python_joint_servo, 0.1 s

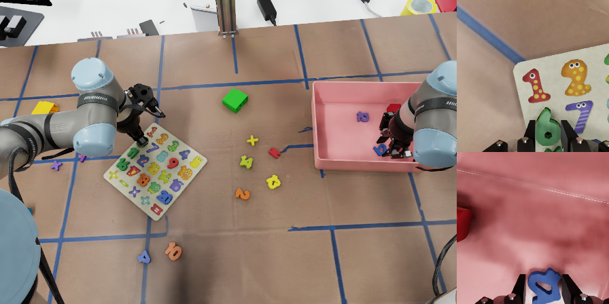R joints 69 -69 118 -141 -90 63, 525 -430 18, 0 0 -100, -99 -11 0, 38. L joints -86 -118 -106 -45 90 54, 593 279 23, 1 0 -100, -77 -63 0, 27. Camera 186 -21 808, 41 4 -91, -4 -100 -6
right.servo_j([1.209, -1.197, 2.064, -2.453, -1.570, 1.099])
right.gripper.move(0.038)
left.servo_j([-1.508, -2.068, -1.843, -0.791, 1.574, 0.947])
left.gripper.move(0.027)

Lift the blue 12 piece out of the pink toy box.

right.servo_j([1.209, -1.196, 2.065, -2.456, -1.570, 1.100])
right.gripper.move(0.000)
left.servo_j([-1.508, -2.074, -1.844, -0.786, 1.574, 0.948])
left.gripper.move(0.000)
